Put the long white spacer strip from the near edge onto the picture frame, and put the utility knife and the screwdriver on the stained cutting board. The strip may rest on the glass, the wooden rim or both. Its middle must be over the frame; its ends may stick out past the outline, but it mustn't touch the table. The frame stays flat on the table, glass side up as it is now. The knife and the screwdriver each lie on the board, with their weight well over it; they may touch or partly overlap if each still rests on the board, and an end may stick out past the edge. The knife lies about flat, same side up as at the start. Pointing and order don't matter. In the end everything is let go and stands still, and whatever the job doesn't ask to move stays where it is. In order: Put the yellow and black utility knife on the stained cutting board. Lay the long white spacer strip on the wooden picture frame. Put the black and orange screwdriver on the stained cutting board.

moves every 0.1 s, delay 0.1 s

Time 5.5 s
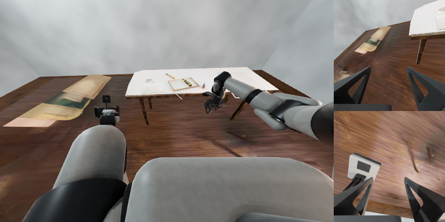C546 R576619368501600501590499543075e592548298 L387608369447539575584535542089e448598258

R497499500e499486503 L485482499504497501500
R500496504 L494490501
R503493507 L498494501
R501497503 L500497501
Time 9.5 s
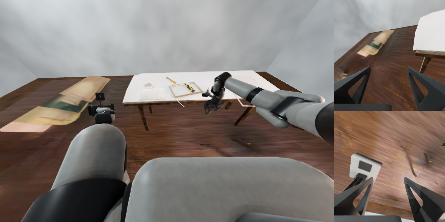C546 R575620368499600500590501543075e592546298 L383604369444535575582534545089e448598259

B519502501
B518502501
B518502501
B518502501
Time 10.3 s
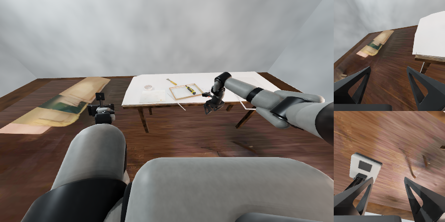C546 R575620368499600500590501543075e592546298 L383604369444535575582534545089e448598259

B519502501
B519502501
B519503501
B519503501
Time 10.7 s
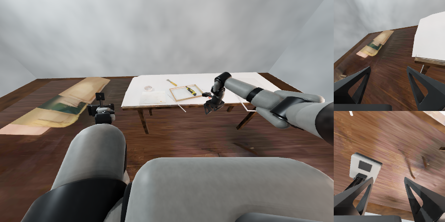C546 R575620368499600500590501543075e592546298 L383604369444535575582534545089e448598259

B519502501
B519502501
B519502501
B519502501
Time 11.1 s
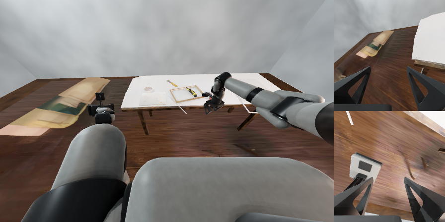C546 R575620368499600500590501543075e592546298 L383604369444535575582534545089e448598259

B519502501
B519502500
B518502500
B518502501
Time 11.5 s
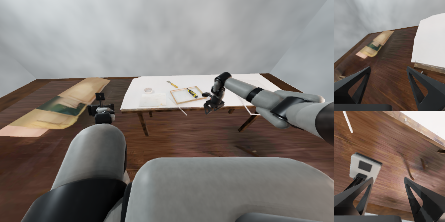C546 R575620368499600500590501543075e592546298 L383604369444535575582534545089e448598259

B518502501
B519502501
B519502501
B519502501
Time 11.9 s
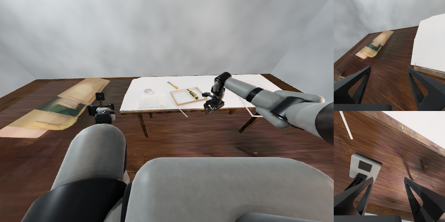C546 R575620368499600500590501543075e592546298 L383604369444535575582534545089e448598259

B519502501
B519502501
B519502501
B519502501
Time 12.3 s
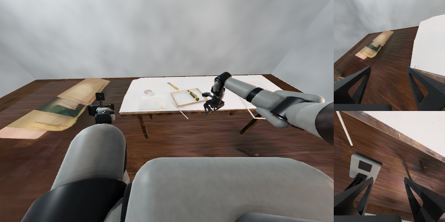C546 R575620368499600500590501543075e592546298 L383604369444535575582534545089e448598259

B519502501
B519502501
B519502501
B519502501
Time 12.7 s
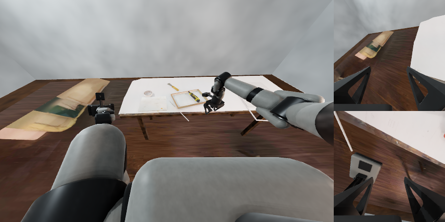C546 R575620368499600500590501543075e592546298 L383604369444535575582534545089e448598259

B519502501
B519502501
B519502501
B519502501
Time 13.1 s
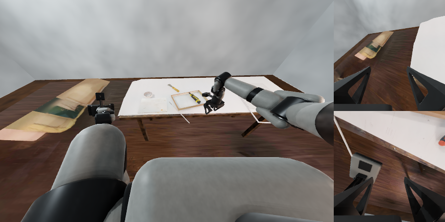C546 R575620368499600500590501543075e592546298 L383604369444535575582534545089e448598259

B518502500
B518502500
B518502501
B519502501
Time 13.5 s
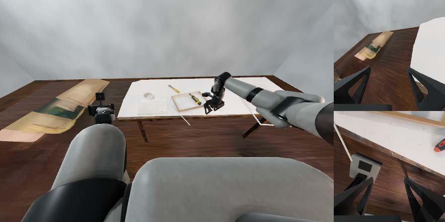C546 R575620368499600500590501543075e592546298 L383604369444535575582534545089e448598259

B519502501
B519503501
B519503501
B519502501
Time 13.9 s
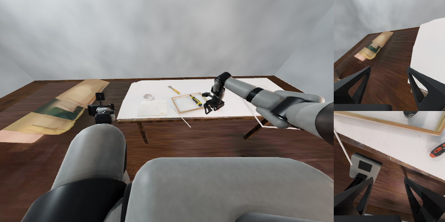C546 R575620368499600500590501543075e592546298 L383604369444535575582534545089e448598259

B519502501
B519502501
B519502501
B519502501
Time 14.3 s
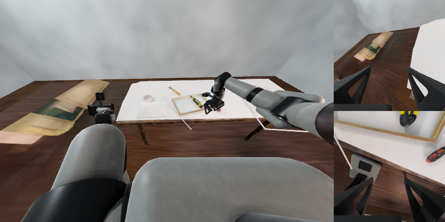C546 R575620368499600500590501543075e592546298 L383604369444535575582534545089e448598259

B519502501
B519502501
B519502501
B519502501
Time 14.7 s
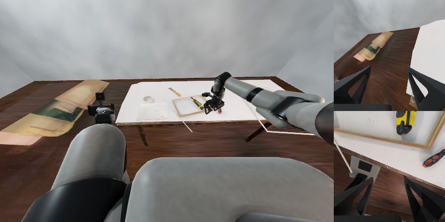C546 R575620368499600500590501543075e592546298 L383604369444535575582534545089e448598259

B519502501
B519502501
B519502501
B518502500
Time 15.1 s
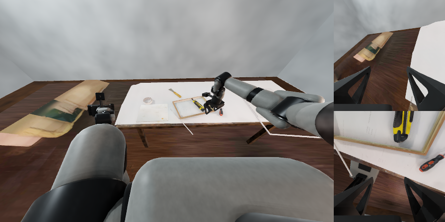C546 R575620368499600500590501543075e592546298 L383604369444535575582534545089e448598259

B518502500
B518502501
B519502501
B519502501
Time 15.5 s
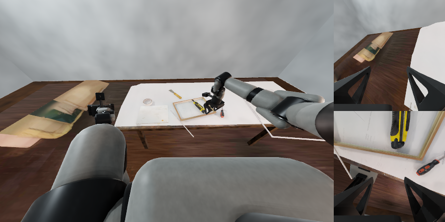C546 R575620368499600500590501543075e592546298 L383604369444535575582534545089e448598259

B519502501
B519502501
B519502501
B519502501
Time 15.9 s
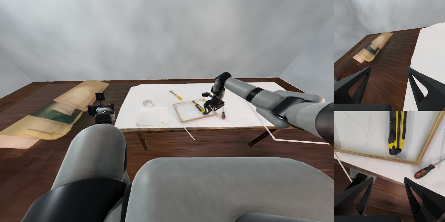C546 R575620368499600500590501543075e592546298 L383604369444535575582534545089e448598259

B519502501
B519502501
B519502501
B519502501
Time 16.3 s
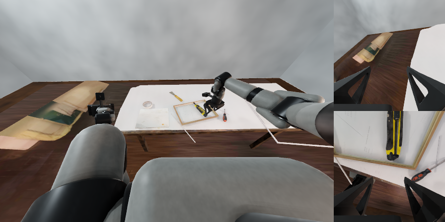C546 R575620368499600500590501543075e592546298 L383604369444535575582534545089e448598259

B519502501
B519502501
B519502501
B519502500
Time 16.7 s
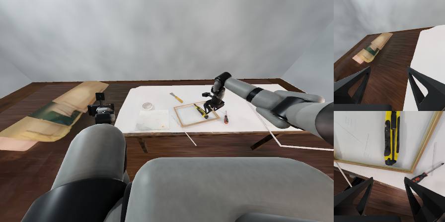C546 R575620368499600500590501543075e592546298 L383604369444535575582534545089e448598259

B519502500
B519502501
B518502501
B518502501
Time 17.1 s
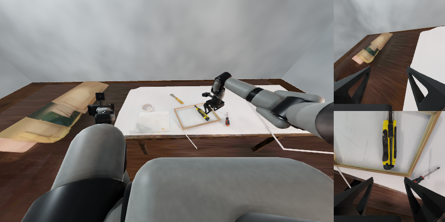C546 R575620368499600500590501543075e592546298 L383604369444535575582534545089e448598259

B518502501
B519502501
B519502501
B519502501
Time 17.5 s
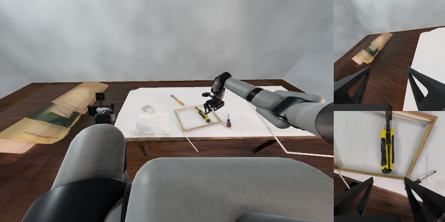C546 R575620368499600500590501543075e592546298 L383604369444535575582534545089e448598259

B519503501
B519503501
B519502501
B519502500
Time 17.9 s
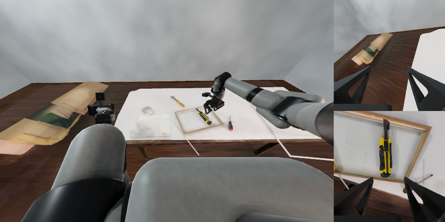C546 R575620368499600500590501543075e592546298 L383604369444535575582534545089e448598259

B519502500
B514502501
B509502501
hold
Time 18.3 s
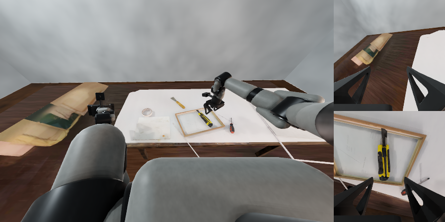C546 R575620368499600500590501543075e592546298 L383604369444535575582534545089e448598259

hold
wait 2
R497506500
R493515500
R488531499
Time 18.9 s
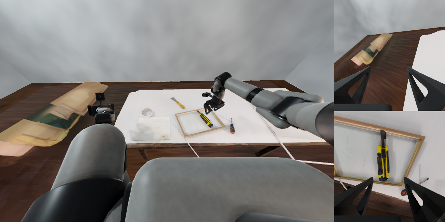C546 R575621368500600501590500543075e590547298 L383604369444535575582534545089e448598259

R484544498
R489540496e485510505
R495529497e489501505
R499513501
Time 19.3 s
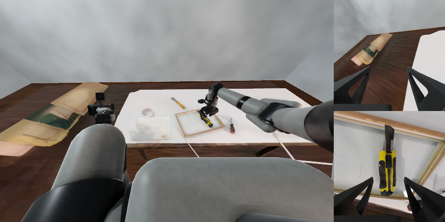C546 R571638365499600498590501543075e586553299 L383604369444535575582534545089e448598259

R499503506
R497501503501500500460
R497500501500500500460
R499499501500500500460
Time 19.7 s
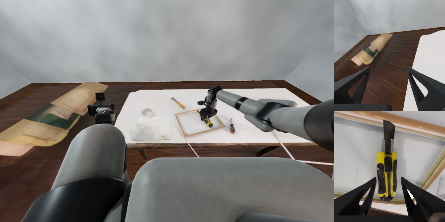C546 R570639367499600500590501543040e585553300 L383604369444535575582534545089e448598259

R500500500500500499460
R500500499500500499464
R500500499500500500464
R500498501500500500464
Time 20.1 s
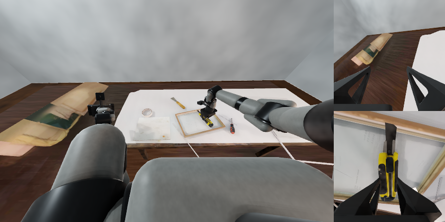C546 R571639368500600500590500543036e585553300 L383604369444535575582534545089e448598259

R500490500
R500483500
R498468499e509479499
R502455501e512471499
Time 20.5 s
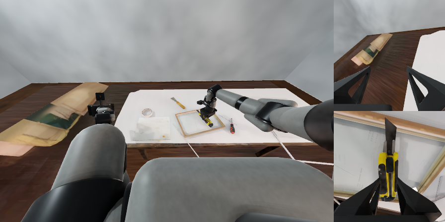C546 R569635366498600499591502542036e586551300 L383604369444535575582534545089e448598259

R505465504
R504485504
R502498499
R500500497
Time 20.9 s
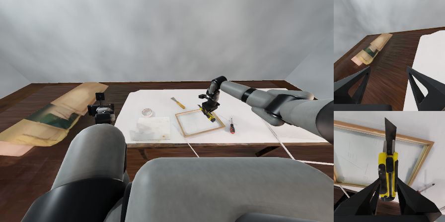C546 R570625369500600501590500543036e588545300 L383604369444535575582534545089e448598259

R500500497
R500500497
R501499498
R501498499
hold
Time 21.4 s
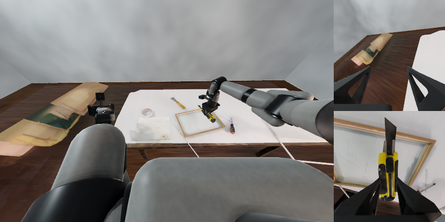C546 R570626368500600501591500542036e588545300 L383604369444535575582534545089e448598259

hold
R499498500
R499498500
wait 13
R488499496500495500490
R476498493500491500490
R462498489500485500490
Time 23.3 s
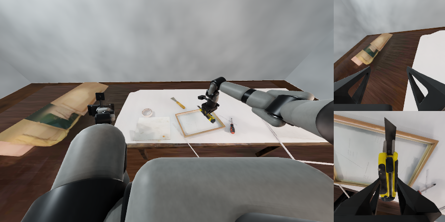C546 R566626366500600500588500548036e587545300 L383604369444535575582534545089e448598259

R453497487501482500490e492489504
R442497485501478501490e486486507
R436491491503476501490
R433490492503475501490
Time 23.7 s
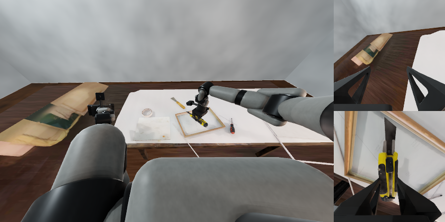C546 R545627358501600498570501571036e583543302 L383604369444535575582534545089e448598259

R431493488502474502490
R431496485502474502490
R432494487502474501490
R430493487502474502490e457483512
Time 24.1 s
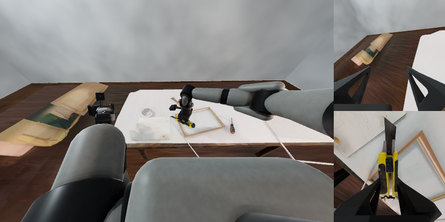C546 R519627350501600498540501592036e571540306 L383604369444535575582534545089e448598259

R429493488502475502490
R433496489502475501490
R432499487502474501490
R441508487501482501490
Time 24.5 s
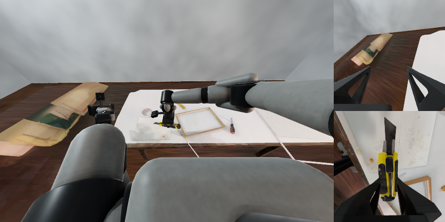C546 R493628343500600499505501600036e554537309 L383604369444535575582534545089e448598259

R449514490502491501490
R467522493501497501490
R480527494
R490520499
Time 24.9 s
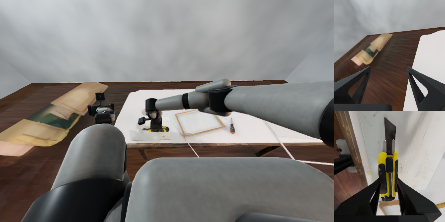C546 R479634339500600500497500600036e541540308 L383604369444535575582534545089e448598259

R495512502
R496504502501499501530
R496499503501499501530
R498499503501499501526
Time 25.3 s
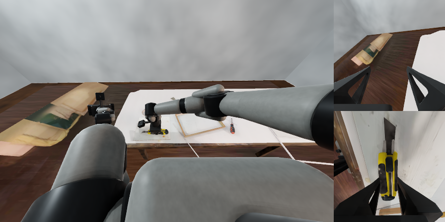C546 R478639339500600499497501600058e538544307 L383604369444535575582534545089e448598259

R498499503501499500507
R499499503
R499498504
R499498502
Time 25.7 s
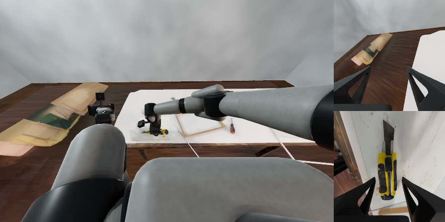C546 R477639339500600500497500600064e538544307 L383604369444535575582534545089e448598259

R500498501
R499499500
hold
hold
hold
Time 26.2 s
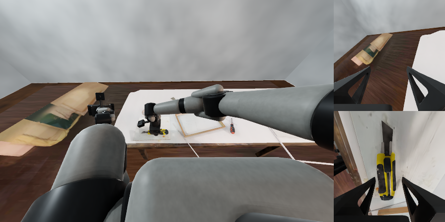C546 R477639340500600501496499600064e538544307 L383604369444535575582534545089e448598259

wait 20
R501493500
R501488500
R501480499
R505475500
R511472499
